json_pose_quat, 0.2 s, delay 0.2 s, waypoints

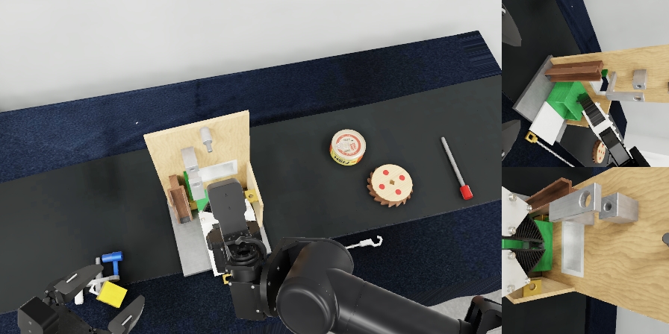R 530 -2 94, 70 3 -71, 4 -100 0, 11. L 410 187 135, 61 -67 -42, -74 -68 0, 84. Camera 151 24 1007, 43 -10 -90, -22 -97 0
{"right": {"position": [0.530, -0.002, 0.094], "rotation": [0.010, -0.925, -0.020, -0.379], "gripper": 0.011}, "left": {"position": [0.410, 0.187, 0.135], "rotation": [0.215, 0.772, -0.340, 0.492], "gripper": 0.084}}

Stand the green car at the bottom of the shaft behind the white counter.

{"right": {"position": [0.530, -0.001, 0.092], "rotation": [0.012, -0.925, -0.022, -0.378], "gripper": 0.000}, "left": {"position": [0.410, 0.187, 0.134], "rotation": [0.214, 0.772, -0.341, 0.493]}}
